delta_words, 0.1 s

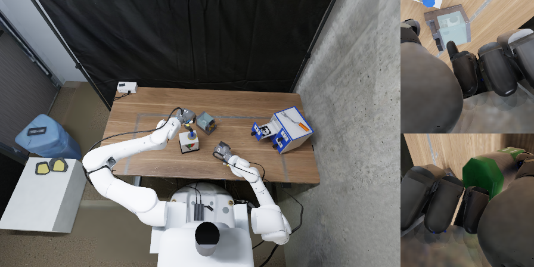R 166 1249 531, 42 81 41, 58 10 -81, 46, tips -62 -138 229, -59 -196 229, -27 -140 130, -8 -146 122, 9 -152 116. L -39 1063 618, 0 100 -1, 11 1 99, 43, tips -63 146 219, -64 199 219, -28 152 127, -8 157 118, 9 162 111. Camera 1314, 1 88 47, 100 -1 0

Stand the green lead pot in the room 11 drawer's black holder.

R right 2 up 20 away 1 tipaway 0 close 46 L tipaway 0 open 1t500501500i500499500
